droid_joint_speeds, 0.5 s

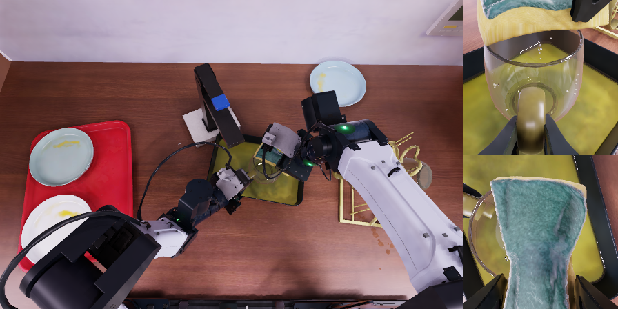R joints 11 100 77 -52 -14 -49, 362 -128 122, 18 29 -94, 89 -46 3, 45. L joints -36 112 30 60 16 7, 327 -38 64, 57 -74 -35, -79 -61 0, 17. Camera 149 -1 707, 36 1 -93, 2 -100 0

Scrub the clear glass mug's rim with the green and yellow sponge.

[0.25, -0.19, -0.21, 0.08, 0.06, 0.25, 1.00, 0.00, 0.00, 0.00, 0.00, 0.00, 0.01, 1.00]
